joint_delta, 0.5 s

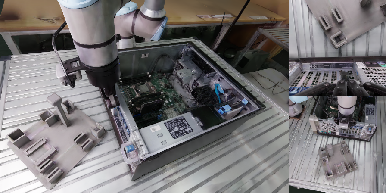R joints 48 -83 112 -114 -85 -132, 459 -201 141, 0 12 -99, -100 0 0, 0. Camera 721 -273 495, -55 38 -74, 42 90 15

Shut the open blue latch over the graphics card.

R499501501497500499540
